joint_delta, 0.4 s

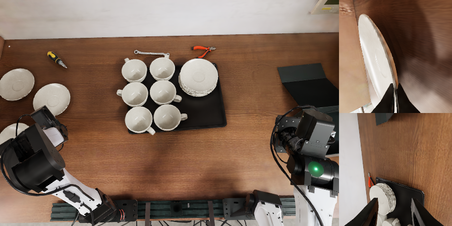R joints -14 48 52 -52 -1 81, 243 -306 242, 65 -15 -74, -75 1 -66, 37. L joints 34 114 46 17 -43 50, 261 570 28, -1 81 -58, 1 -58 -81, 4. Camera 31 24 920, 35 1 -94, -2 -100 -1

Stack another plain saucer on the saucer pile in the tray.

R500500500500500500499 L479409513398497482496
